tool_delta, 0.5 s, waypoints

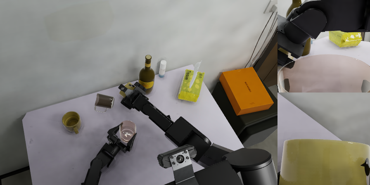R -18 1141 734, -31 61 72, 61 -46 65, 88. L -24 1117 508, 60 -12 79, 80 2 -60, 80. Camera 1188, 2 84 54, 100 -2 0

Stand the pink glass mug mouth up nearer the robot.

R503496506500500499499 L497501500500499501520
